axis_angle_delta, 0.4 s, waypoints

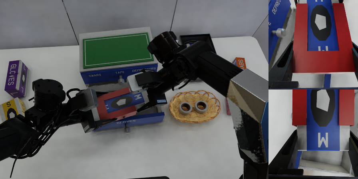R 299 -28 150, -7 65 -76, 95 27 14, 68. L 274 54 152, 31 -83 -46, -95 -27 -16, 76. Camera 43 -8 686, 47 -2 -88, -5 -100 0

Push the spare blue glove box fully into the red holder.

right position: -0.1 0.0 0.1; rotation: 0.72 0.04 0.70 0.7; gripper: 8.3
left position: 0.0 -0.1 0.2; rotation: 0.01 0.48 0.88 0.2; gripper: 6.4
